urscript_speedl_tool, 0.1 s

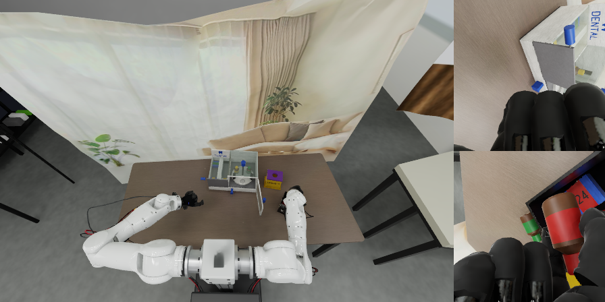R 406 1196 531, 10 96 -25, -47 -17 -86, 30, tips -25 -130 198, -4 -164 185, -18 -126 102, 0 -129 94, 5 -127 81. L -253 1156 531, -15 91 40, 94 1 34, 79, tips -60 108 194, -43 209 195, -16 121 101, -5 122 92, 9 124 83. Camera 1317, -2 78 62, 100 3 0

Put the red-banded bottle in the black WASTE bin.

speedl(in_tool([0.005, -0.001, -0.018, 0.00, 0.00, 0.00]), a=5) # right
rq_move(255) # right
set_thumb([0.000, 0.000, 0.000]) # right
set_index([0.000, 0.000, 0.000]) # right
set_middle([0.000, 0.000, 0.000]) # right
set_ring([0.000, 0.000, 0.000]) # right
set_little([0.000, 0.000, 0.000]) # right
speedl(in_tool([0.000, 0.000, 0.000, 0.00, 0.00, 0.00]), a=5) # left
rq_move(29) # left
set_thumb([0.000, 0.000, 0.000]) # left
set_index([0.000, 0.000, 0.000]) # left
set_middle([0.000, 0.000, 0.000]) # left
set_ring([0.000, 0.000, 0.000]) # left
set_little([0.000, 0.000, 0.000]) # left
